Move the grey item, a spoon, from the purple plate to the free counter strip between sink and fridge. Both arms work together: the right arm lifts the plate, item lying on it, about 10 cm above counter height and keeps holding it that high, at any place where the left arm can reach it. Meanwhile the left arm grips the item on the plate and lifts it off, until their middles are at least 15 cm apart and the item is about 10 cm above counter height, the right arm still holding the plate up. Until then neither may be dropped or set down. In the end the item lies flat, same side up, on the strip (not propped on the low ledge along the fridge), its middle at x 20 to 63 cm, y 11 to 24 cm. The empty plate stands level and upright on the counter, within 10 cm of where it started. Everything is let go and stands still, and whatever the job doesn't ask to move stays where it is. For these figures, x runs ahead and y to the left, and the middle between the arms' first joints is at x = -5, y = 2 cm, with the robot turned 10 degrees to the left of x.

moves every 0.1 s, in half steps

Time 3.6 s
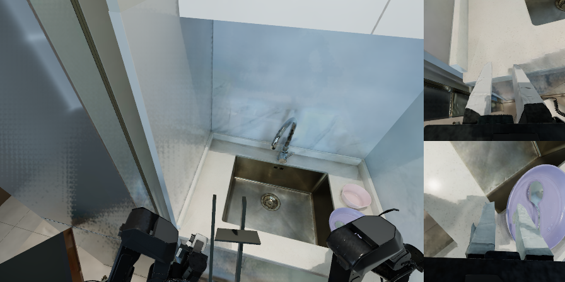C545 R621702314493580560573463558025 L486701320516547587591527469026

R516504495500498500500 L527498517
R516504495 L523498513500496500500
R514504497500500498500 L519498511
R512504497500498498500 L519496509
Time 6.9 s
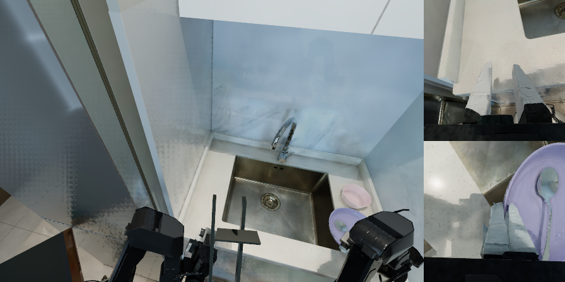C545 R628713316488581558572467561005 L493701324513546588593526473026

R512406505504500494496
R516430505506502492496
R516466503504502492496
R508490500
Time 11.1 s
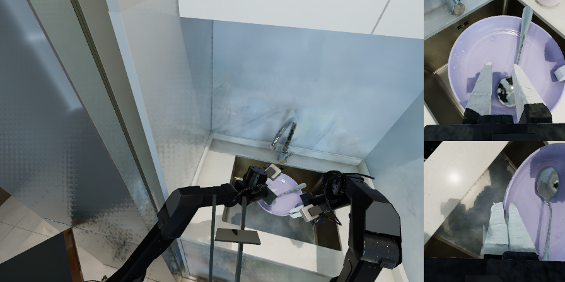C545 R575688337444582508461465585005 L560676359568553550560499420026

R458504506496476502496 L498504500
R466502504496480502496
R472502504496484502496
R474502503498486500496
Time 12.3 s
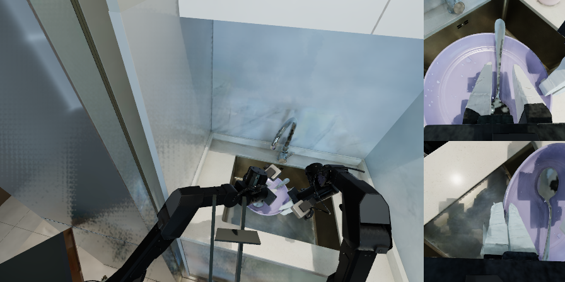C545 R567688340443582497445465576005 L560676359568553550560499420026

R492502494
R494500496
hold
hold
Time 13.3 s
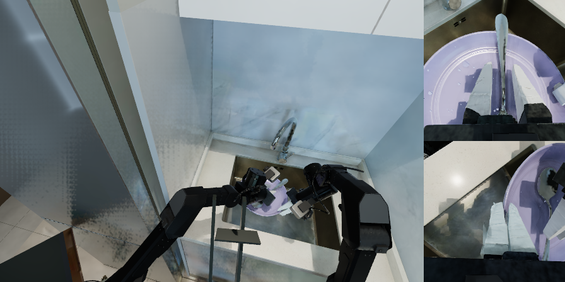C545 R566688339443582496445466576005 L562683362569554548557500418026

L506528506
L502514504
L500508502500500500474
L500502502500500500474
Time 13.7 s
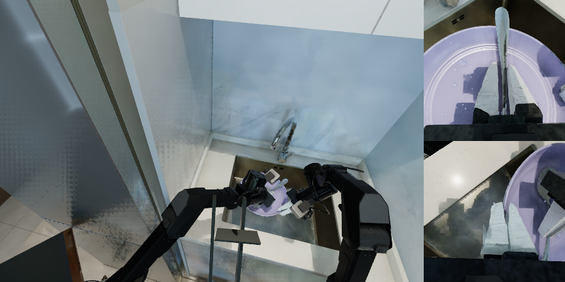C545 R566688339443582496445466576005 L562687362569554548557500418010

L500498502500500500487
L500500502500500500495
L500500502500500500495
L500500502500500500495
L498486500
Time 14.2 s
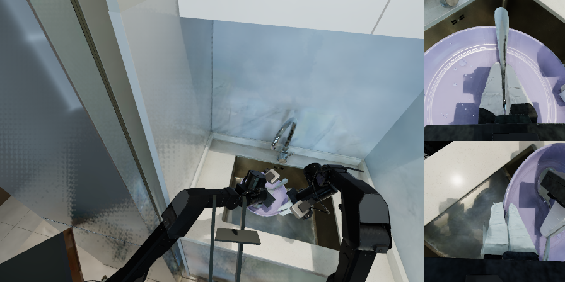C545 R566688339443582496445466576005 L562687362569554548557500418006

L496470498
L490446493
L483424489
L490436493
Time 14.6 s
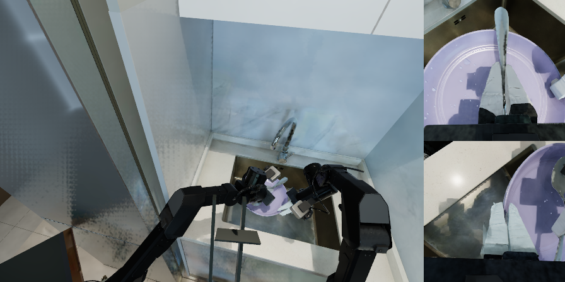C545 R566688339443582496445466576005 L560681361568556547556501417006

L496462498
L500492498
L502500496
L502500496
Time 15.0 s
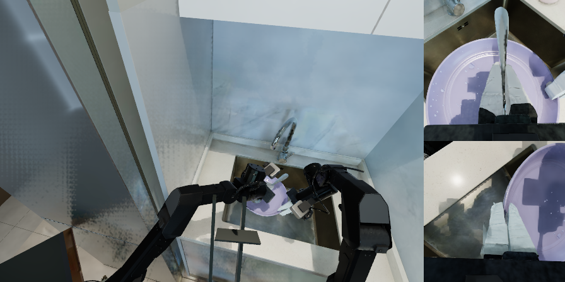C545 R566688339443582496445466576005 L560676361569554548557501418006

L502498496
L502498496
hold
hold
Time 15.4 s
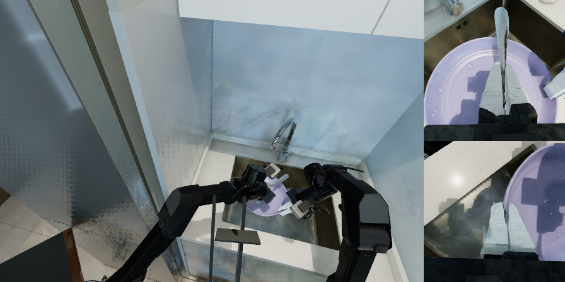C545 R566688339443582496445466576005 L560676361569554548557500418006

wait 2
R514500495500508500496 L494498500498494500495
R526500491500516500496 L488498501498486500495
R547500485500528498496 L478496499498476500495
R561498483500538498496 L470494498498468498495
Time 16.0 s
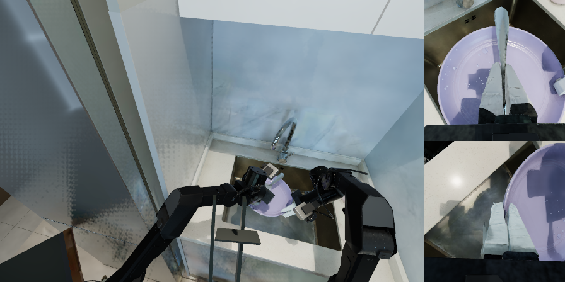C545 R570688338442582501454466582005 L557677361562555556567499426006

R569498482500544498496 L464494496496464500495
R571498484502546498496 L462496494496464500495
R569498488502546498496 L460510492496464500495
R569498488502546496496 L457524490496464500495
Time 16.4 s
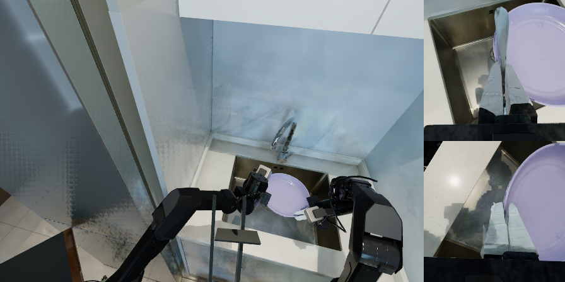C545 R582688335445581518479466592005 L548678360544557569585497447006

R568498490502546496496 L453538490496462502495
R568498490502546496496 L451542491496462502495
R567498488500546498496 L447542491496464502495
R567500486500546498496 L443540491496464502495
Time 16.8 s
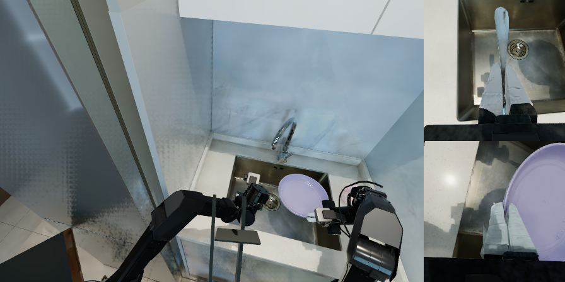C545 R592688334451582531503466594005 L539685359526559576595497470006

R569500482500546496496 L439526491496462502495
R569500480500546496496 L435514491496462502495
R569500474500546498496 L431502492496464502495
R570500470502546498496 L428498494494464502495
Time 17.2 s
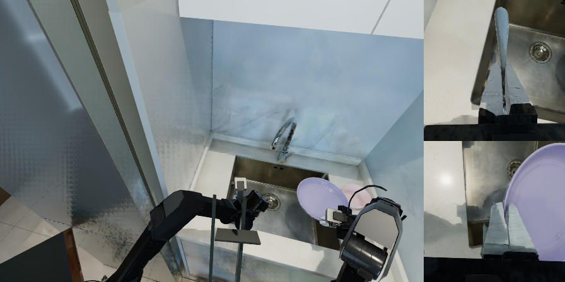C545 R603688331462582543529466589005 L526690357503562579600497498006

R570502464500546498496 L426494496494464502495
R570500460500544496496 L424492498496464504495
R550500469500532498496 L448496501498478504495
R548506463498530500496 L450506503496480506495
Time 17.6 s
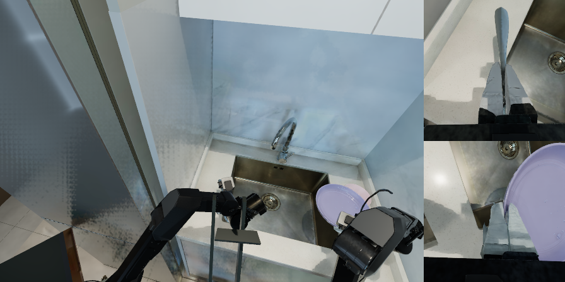C545 R615688324476582553552465578005 L512689355484564575597498523006

R554514455498532500496 L434512502496472502495
R546514461498528500496 L446510503498480504495
R542528462500526502496 L450524505498482504495
R544540460500526500496 L446540503498480502495
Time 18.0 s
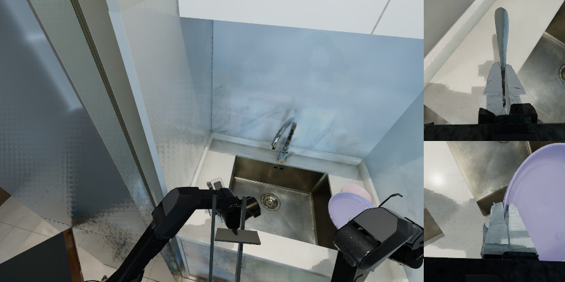C545 R623691318485582556564465569005 L502692355473565571593498537006

R534536464498520500496 L456534502496486506495
R523546473498514502496 L468544502496490504495
R521562477500512500496 L476558501498492500495
R515554479498510502496 L476554501498494502495
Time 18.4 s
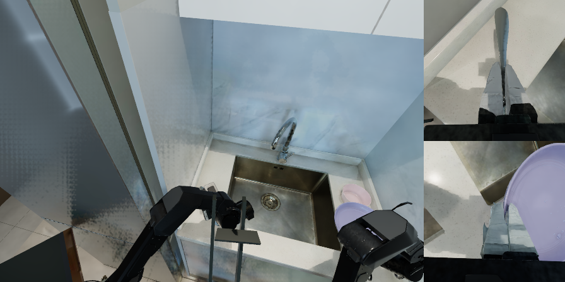C545 R628700313490582557569465563005 L496701355467565568590499544006

R503560488498506502496 L484558501
R504570496 L494566502
R494556494 L492552502
R492542494 L492540500
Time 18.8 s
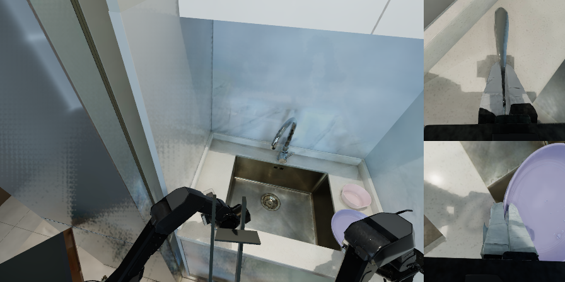C545 R628711312491582557571465562005 L495711355467565568590499544006

R498534498 L496532502
R500528498 L496528502
R496524494 L496522500
R498516496 L496514500
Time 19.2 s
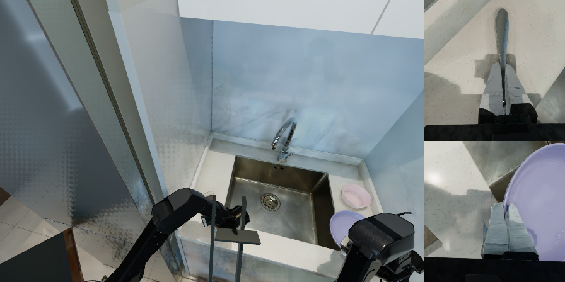C545 R629714313491582557570465562005 L495715355467565568589499545006

R498512496 L496510502
R500506496498500502520 L496506502498500502519
R500504496498500502520 L498504502498498502519
R500504496498502502515 L498504502500498500514
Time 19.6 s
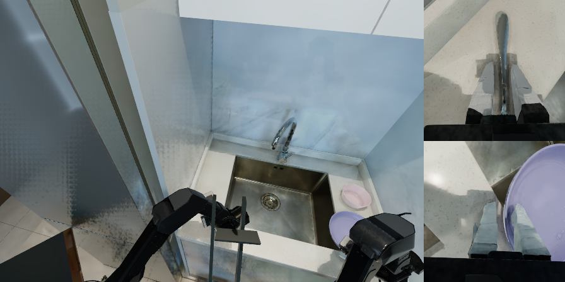C545 R628715313490582556570466562022 L495716355466565568589500545023

R502504498 L498504502
R500504496
hold
hold
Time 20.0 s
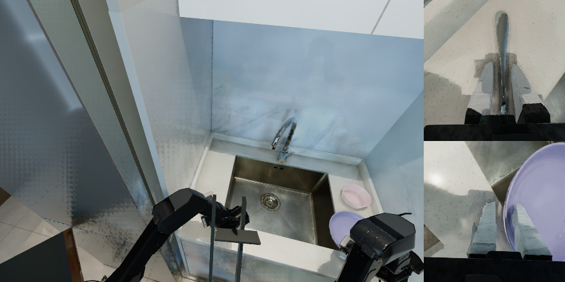C545 R628716313490582556571466562023 L495716355466565568589499545024

R494482494 L500480502
R489462489 L500460502
R493428488 L504430502
R497404490502502494500 L506412500
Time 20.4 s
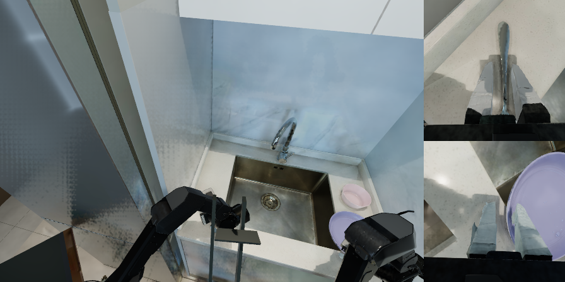C545 R625710310487582555571469563023 L494711355465565567589502545024

R504430496504502494500 L508438500
R508468500502504494500 L506474502
R506494500 L504498500
L504502498
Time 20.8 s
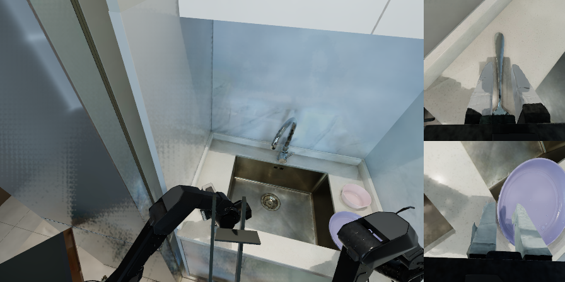C545 R625702310490582556571466562023 L495702355466565567589500545024

L504502498
hold
hold
hold
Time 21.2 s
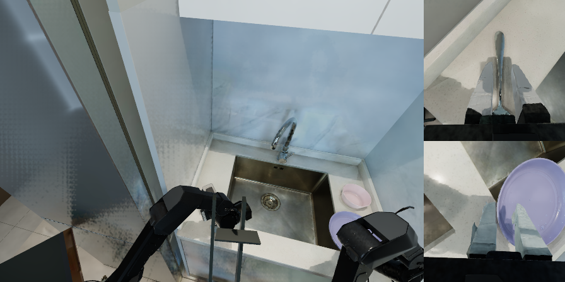C545 R625702310490582556571466562023 L495703355466565567589500545024

hold
hold
hold
hold
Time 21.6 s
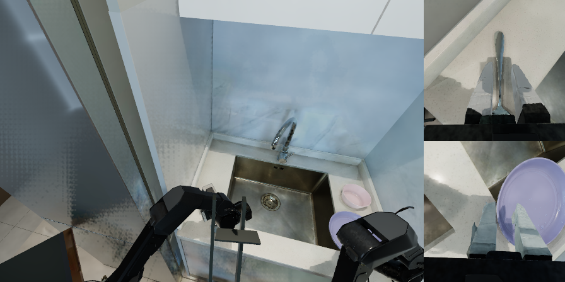C545 R626701310491582556571466562023 L495703355466565568589500545024

hold
hold
hold
hold
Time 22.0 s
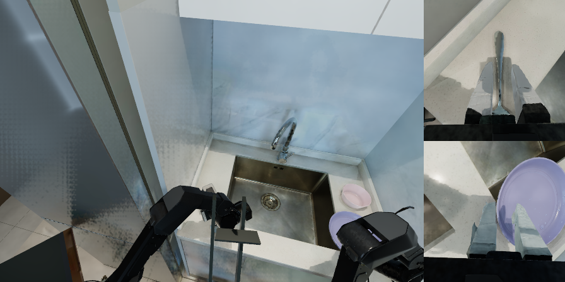C545 R626701310491582556571466562023 L495703355466565568589500545024

hold
hold
hold
hold
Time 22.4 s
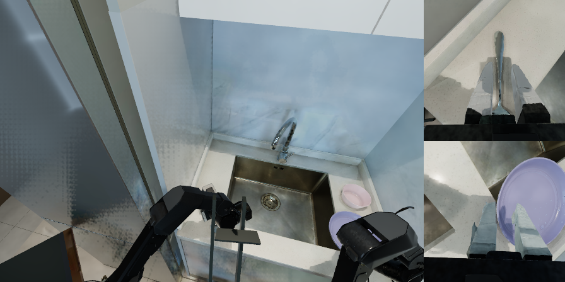C545 R626701310491582556571466562023 L495703355466565568589500545024

done
